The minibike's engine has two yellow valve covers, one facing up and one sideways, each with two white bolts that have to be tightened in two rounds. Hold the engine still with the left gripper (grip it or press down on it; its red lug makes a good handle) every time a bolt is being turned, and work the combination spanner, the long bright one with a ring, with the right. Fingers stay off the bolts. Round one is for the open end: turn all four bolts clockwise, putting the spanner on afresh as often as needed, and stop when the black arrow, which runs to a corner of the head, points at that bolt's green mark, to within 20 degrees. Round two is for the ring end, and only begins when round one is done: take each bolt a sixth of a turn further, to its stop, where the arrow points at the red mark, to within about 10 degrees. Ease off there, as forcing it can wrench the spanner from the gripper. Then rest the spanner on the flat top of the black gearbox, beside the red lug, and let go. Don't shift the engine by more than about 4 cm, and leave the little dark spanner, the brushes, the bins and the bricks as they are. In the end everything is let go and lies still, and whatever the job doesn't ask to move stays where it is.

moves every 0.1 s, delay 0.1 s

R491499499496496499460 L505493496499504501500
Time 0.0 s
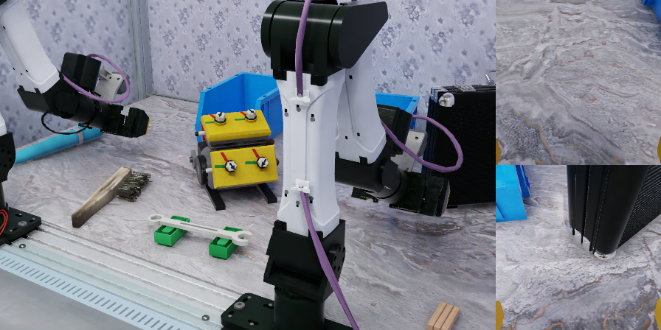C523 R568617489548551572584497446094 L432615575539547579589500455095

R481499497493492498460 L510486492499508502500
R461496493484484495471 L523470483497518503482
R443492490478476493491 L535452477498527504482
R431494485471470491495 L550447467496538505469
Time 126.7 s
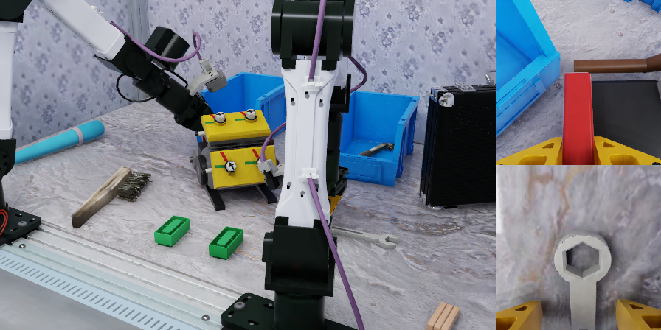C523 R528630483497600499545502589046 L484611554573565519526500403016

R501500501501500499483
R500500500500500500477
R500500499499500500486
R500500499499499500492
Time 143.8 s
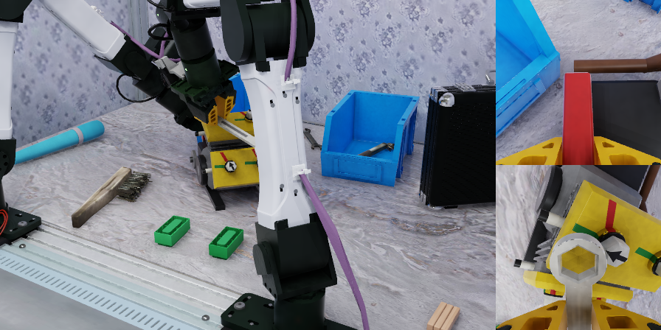C523 R486591509519592535574463557014 L484611554573565519526500403016

R508500506504504496490
R507501505503503496490
R505502504502502497490
R503502502
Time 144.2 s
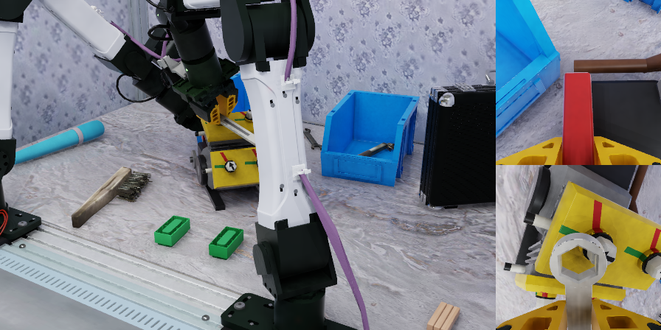C523 R488590510522590537574460554014 L484611554573565519526500403016

R502501501
hold
hold
hold
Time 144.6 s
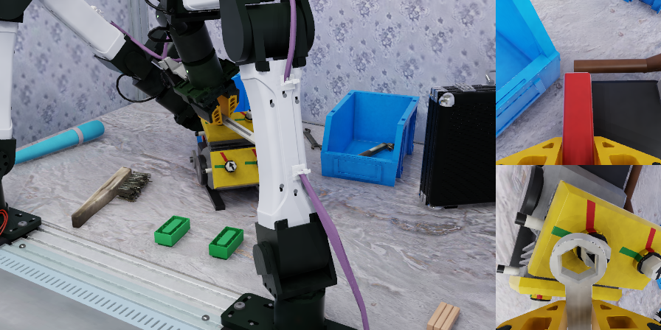C523 R488591511524590538574458553014 L484611554573565519526500403016

R503503500499501500490
R507504502499502500490
R508506502498502499490
R510507503498503499490
R510505503498503500490
R510503503499503500490
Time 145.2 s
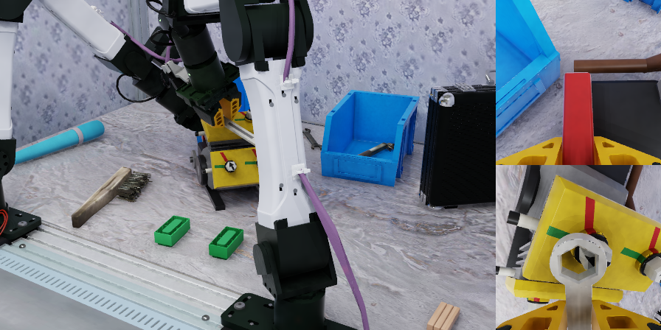C523 R490592511525590536574458552014 L484611554573565519526500403016

R512504504499504500490
R514504504499504500490
R517504505499505500490
R519504505499505500490
R517504505499505500490
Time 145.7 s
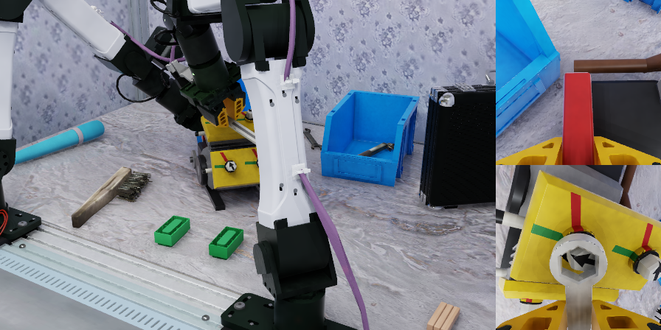C523 R492592512526590535576459551014 L484611554573565519526500403016

R516503504499505499490
R515502504499502501490
R513501504499500503490
R511501504498497506490
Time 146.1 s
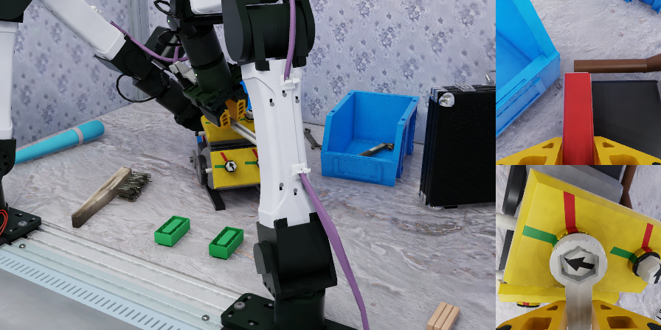C523 R492593512525591535576460551014 L484611554573565519526500403016

R508502503498493509490
R506503503498492512490
R505503503497492514490
R503503502496493516490
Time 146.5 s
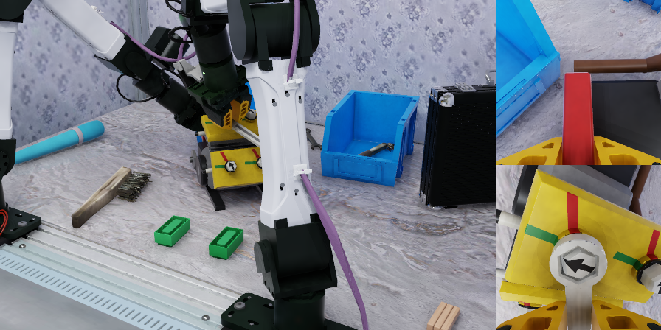C523 R493594513514593533576468556014 L484611554573565519526500403016

R502503502495493516490
R502502501496494515490
R501502501497494512490
R501501500498496508490
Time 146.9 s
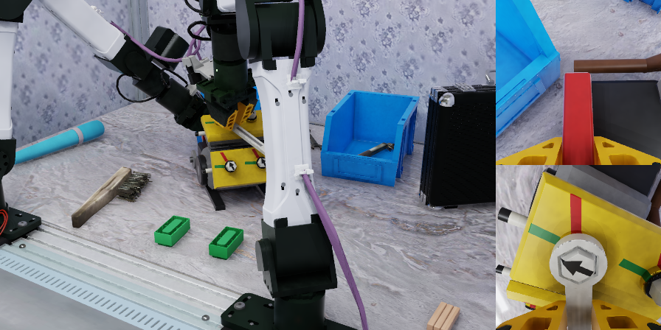C523 R493595513499596530577482561014 L484611554573565519526500403016

R501500500499497505490
R502500500499498504490
R502500500499498503490
R501500500499499503490
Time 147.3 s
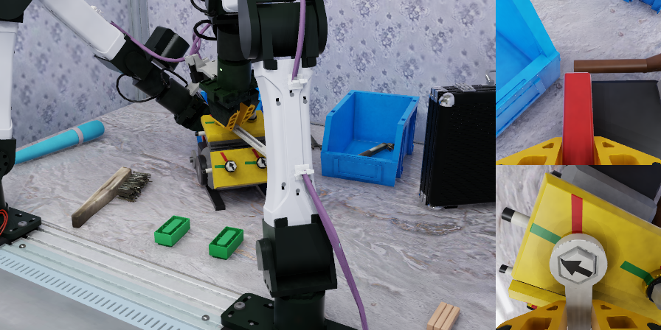C523 R493595513495596529576485563014 L484611554573565519526500403016

hold
hold
hold
hold
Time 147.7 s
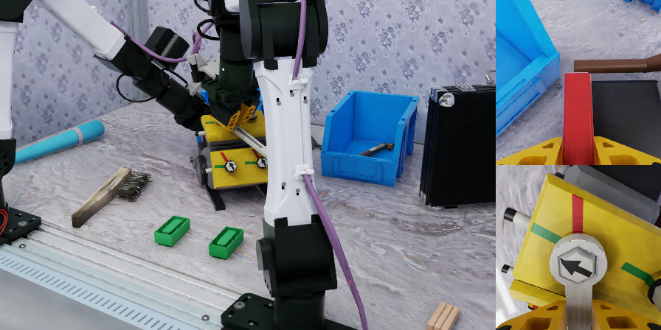C523 R493595514492596528576487564014 L484611554573565519526500403016

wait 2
R499500499499504501490
R496500498499507502490
R492501496497517506490
R489501494496526509490
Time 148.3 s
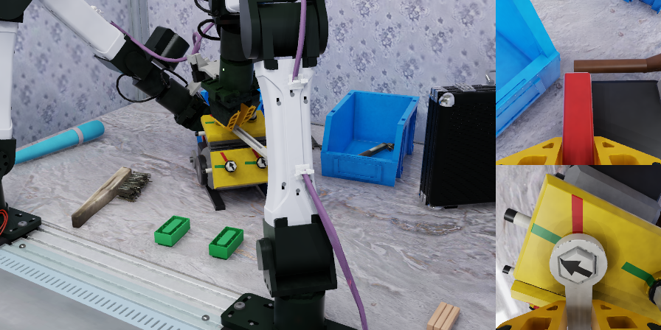C523 R493595513492596528578489562014 L484611554573565519526500403016

R487501494495536511490
R485501494495542513490
R483500494494547515490
R482499496494550516490
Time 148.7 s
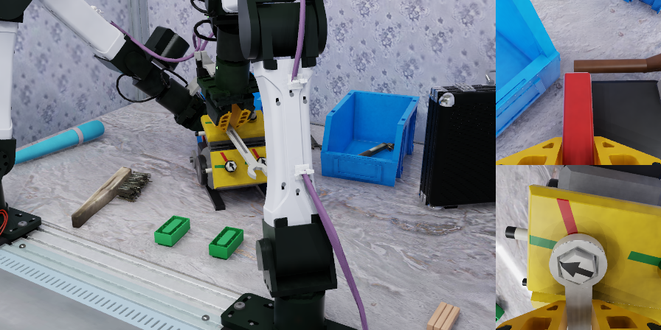C523 R490596512491596526593499538014 L484611554573565519526500403016

R481499497494552517490
R480498499494553518490
R481498501495551517490
R482497502495549517490
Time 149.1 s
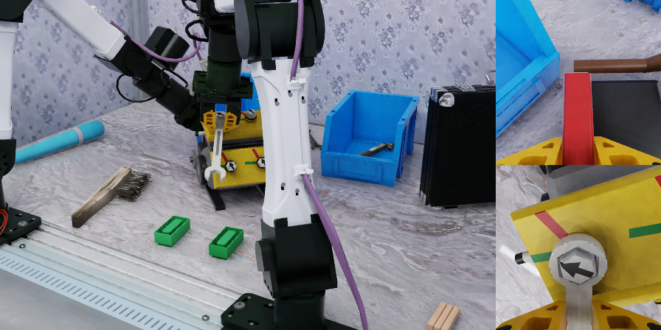C523 R487595511490596527599512495014 L484611554573565519526500403016

R484497503495542515490
R486497503495536513490
R488497502496528510490
R490497502497521508490
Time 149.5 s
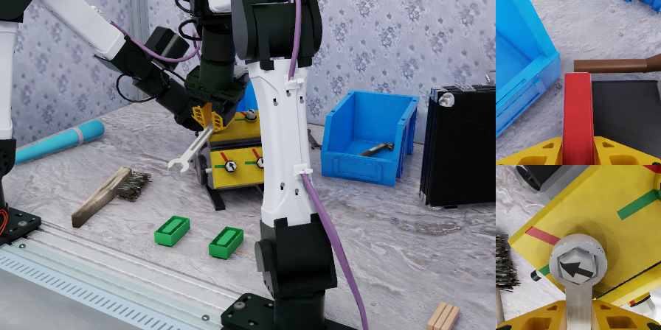C523 R484595512489595528589522461014 L484611554573565519526500403016

R495498501498512505490
R498499501499506503490
R500499500499499500490
R502499499500492497490
R504500498501486495490
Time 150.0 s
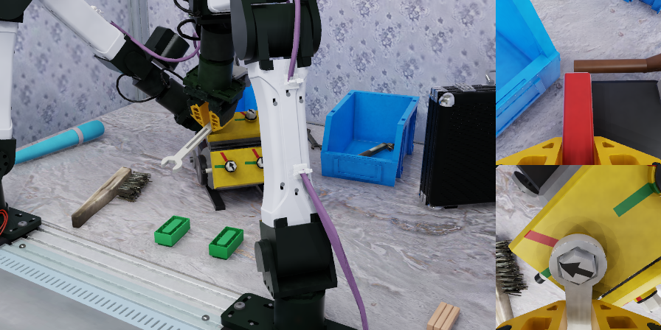C523 R483595512489595528587523457014 L484611554573565519526500403016

R505500497501481494490
R504499497501484495490
R503498497501488496490
R502493496501493498490
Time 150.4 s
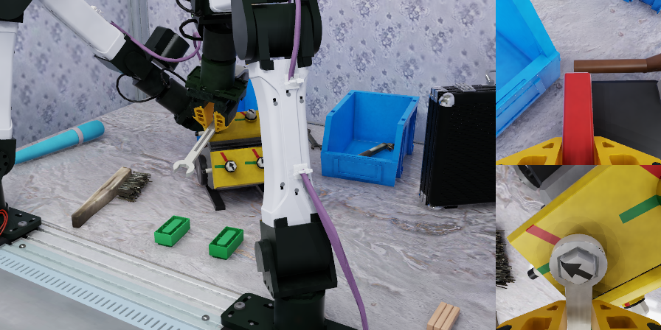C523 R485595512489596527594519471014 L484611554573565519526500403016

R502488495501496499490
R500483492
R499478490
R498477487
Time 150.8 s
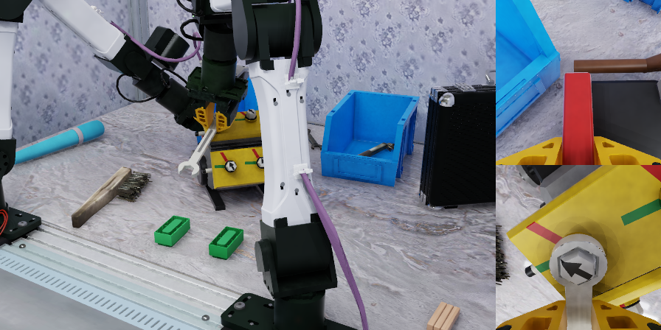C523 R485595512489596526595518474014 L484611554573565519526500403016

R497475483
R496475481
R496476479
R496479481
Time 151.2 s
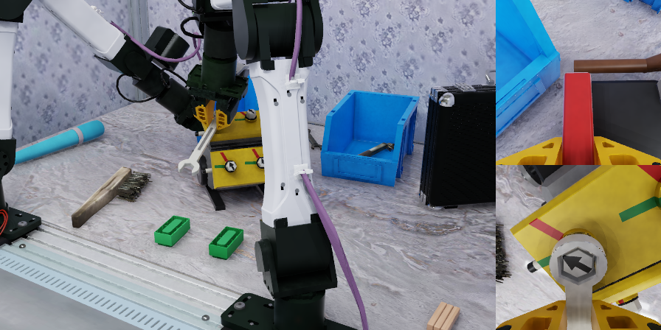C523 R485593511489596527595518474014 L484611554573565519526500403016

R497484483
R496487486
R495488487
R495487488
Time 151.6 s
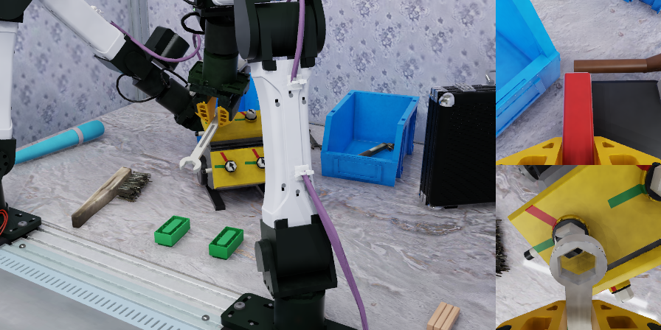C523 R486592509490596526595517473014 L484611554573565519526500403016

R495487489
R495488490
R495492493
R497498496
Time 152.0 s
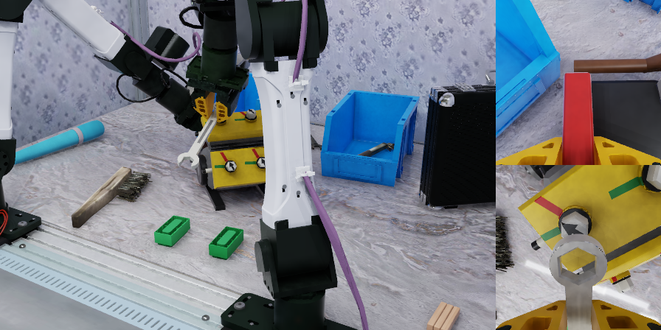C523 R485589507489595528595519474014 L484611554573565519526500403016

R499502499
R500503500
R500502501
R500502501
R500502501
R500502501
R499502501
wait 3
R500501502 L500500500500500500530
R499501502 L500500500500500500530
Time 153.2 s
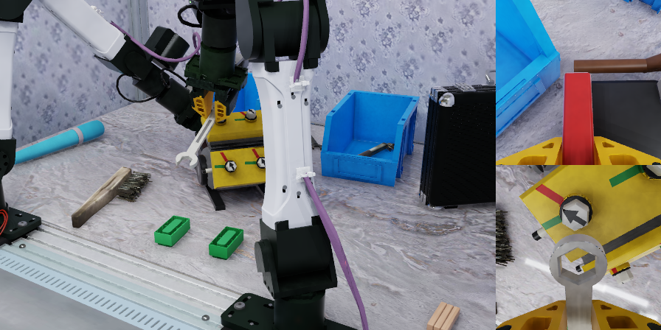C523 R485588506489596527595518474014 L484611554573566519526500403018

L501499501500500499524
L506488505503500496500
R502496502 L502480506504500495500
R504491503500501501490 L497477505504500495500
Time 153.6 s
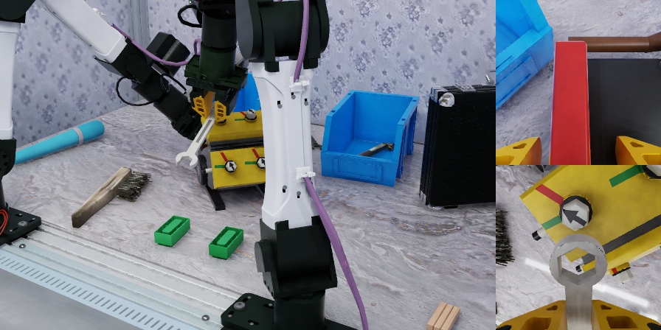C523 R485588506489596527595518474014 L482615552570570517526497403044

R509478514501506504490 L486468502504500495500
R514465525502511507490 L475459498504500495500
R521457544503519513490 L462449494504501494500
R528459553503525517490 L457444490504502494500
R530473559501528521490 L452447485503503495500
